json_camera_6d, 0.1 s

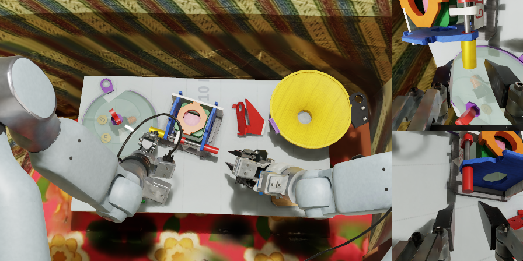R 85 69 1246, -55 -21 81, 22 -97 -10, 27. L -106 21 1253, 17 -37 92, -31 86 40, 35. Camera 1316, 0 -27 -96
{"right": {"position": [0.085, 0.069, 1.246], "rotation": [-0.802, -0.123, -0.584, 0.223, -0.970, -0.101], "gripper": 0.027}, "left": {"position": [-0.106, 0.021, 1.253], "rotation": [0.935, 0.355, -0.026, -0.315, 0.860, 0.402], "gripper": 0.035}}

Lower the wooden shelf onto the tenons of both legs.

{"right": {"position": [0.139, 0.081, 1.234], "rotation": [-0.845, -0.111, -0.523, 0.141, -0.990, -0.017], "gripper": 0.069}, "left": {"position": [-0.111, 0.043, 1.236], "rotation": [0.830, 0.556, -0.057, -0.458, 0.734, 0.501], "gripper": 0.036}}
